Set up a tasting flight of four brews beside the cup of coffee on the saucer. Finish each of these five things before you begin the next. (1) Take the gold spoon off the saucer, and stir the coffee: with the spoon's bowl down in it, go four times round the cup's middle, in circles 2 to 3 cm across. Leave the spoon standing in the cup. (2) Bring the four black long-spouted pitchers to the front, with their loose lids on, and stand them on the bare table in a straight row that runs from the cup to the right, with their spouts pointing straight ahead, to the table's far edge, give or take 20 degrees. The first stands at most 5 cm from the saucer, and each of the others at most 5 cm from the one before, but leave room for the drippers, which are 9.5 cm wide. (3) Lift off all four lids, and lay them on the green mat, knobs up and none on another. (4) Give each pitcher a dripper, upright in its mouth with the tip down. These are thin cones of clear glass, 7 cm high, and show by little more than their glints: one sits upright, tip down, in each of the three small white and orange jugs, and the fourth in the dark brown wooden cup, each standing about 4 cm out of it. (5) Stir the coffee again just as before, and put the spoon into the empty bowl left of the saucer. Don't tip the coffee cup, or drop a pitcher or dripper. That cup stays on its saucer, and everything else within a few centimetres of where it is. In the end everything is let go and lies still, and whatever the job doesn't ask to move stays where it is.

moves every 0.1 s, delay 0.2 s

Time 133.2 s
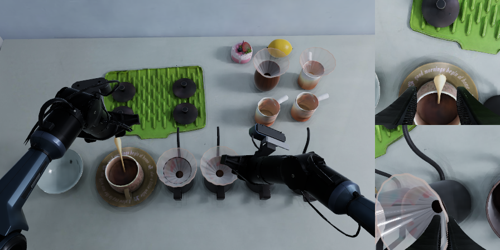C563 R521689316458586529587548485005 L444676335496597523598500519041

R500500499500500500524
R500500499500500500524
R500500499500500500517
hold
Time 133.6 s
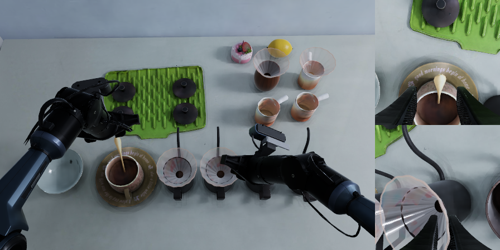C563 R521689316458586529587548485026 L444676335496597523598500519041

hold
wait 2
R504492499
R508485499
R516479507501501500500
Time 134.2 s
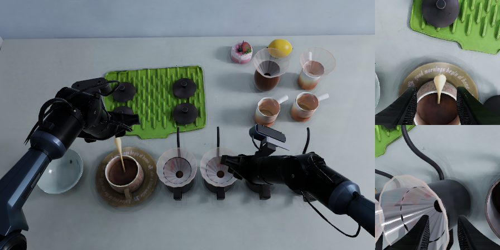C563 R521688316458586530586548484027 L444676335496597523598500519041

R521476516
R522481527503501499500
R520487534504500498500
R519492537504501498500
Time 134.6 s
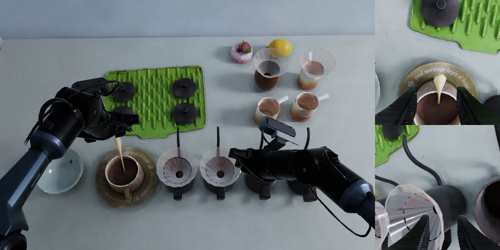C563 R527683320458585532586549482027 L444676335496597523598500519041

R518496538503501498500
R517497538503501498500
R517497538503501498500
R517497538503501498500
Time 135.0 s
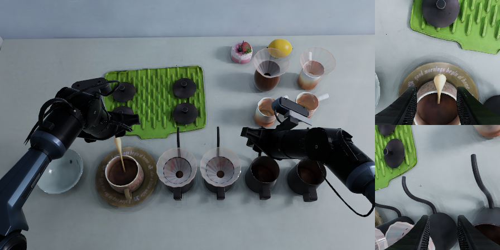C563 R534681335461584538586548483027 L444676335496597523598500519041

R517497539503501499500
R517497539503501499500
R517497539503501499500
R517496538503501499500
